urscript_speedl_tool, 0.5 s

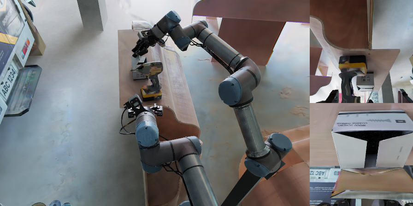R -108 859 1099, -71 70 -9, 11 -1 -99, 42. L -37 829 678, -6 53 84, -100 0 -7, 88. Camera 1272, 1 77 64, 100 -1 0

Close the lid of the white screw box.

speedl(in_tool([0.056, 0.000, -0.006, 0.00, 0.00, 0.00]), a=5) # right
rq_move(134) # right
speedl(in_tool([0.000, 0.000, 0.000, 0.00, 0.00, 0.00]), a=5) # left
rq_move(0) # left
